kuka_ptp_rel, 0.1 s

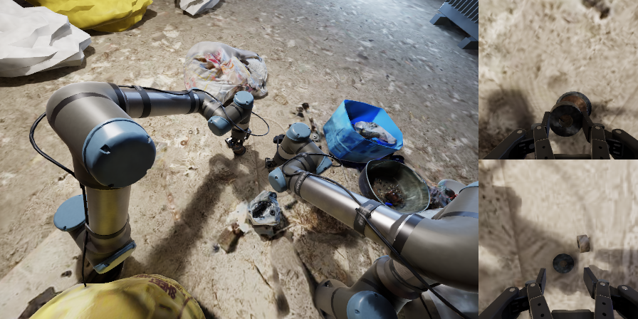R joints -40 -111 -108 -52 91 35, 454 -135 45, 0 0 -100, 26 -97 0, 60. L joints -115 -119 -94 -58 89 -76, 518 86 53, 1 0 -100, 78 -63 0, 50. Camera 1 0 850, 49 6 -87, 29 -95 10

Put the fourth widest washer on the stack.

R: GRIP(60.1)
L: PTP_REL {A1 0.07, A2 -0.07, A3 0.08, A4 -0.08, A5 -0.22, A6 -0.05}
L: GRIP(40.3)
